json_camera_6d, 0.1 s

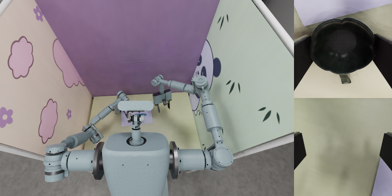R 145 94 1335, 15 80 59, -93 32 -19, 88. L -273 110 1441, -21 47 86, -11 86 -50, 66. Camera 1332, 0 -49 -87
{"right": {"position": [0.145, 0.094, 1.335], "rotation": [0.337, 0.517, -0.786, -0.929, 0.316, -0.191], "gripper": 0.088}, "left": {"position": [-0.273, 0.110, 1.441], "rotation": [0.971, 0.198, 0.135, -0.106, 0.861, -0.497], "gripper": 0.066}}

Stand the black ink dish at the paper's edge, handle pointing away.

{"right": {"position": [0.145, 0.094, 1.335], "rotation": [0.337, 0.517, -0.787, -0.930, 0.316, -0.191], "gripper": 0.088}, "left": {"position": [-0.273, 0.110, 1.443], "rotation": [0.971, 0.196, 0.137, -0.104, 0.861, -0.497], "gripper": 0.035}}
